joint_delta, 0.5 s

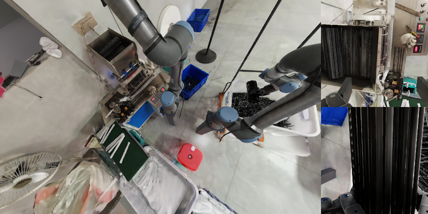R joints -121 -126 -108 -52 109 -43, 408 -521 620, -6 41 -91, 13 -90 -41, 69. L joints -11 -86 -40 -127 88 95, 211 562 1376, 9 26 -96, -28 -92 -27, 88. Camera -305 32 1575, 30 29 -91, 36 -92 -18

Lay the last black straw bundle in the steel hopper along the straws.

R534609403460667581460 L500500500500500500499
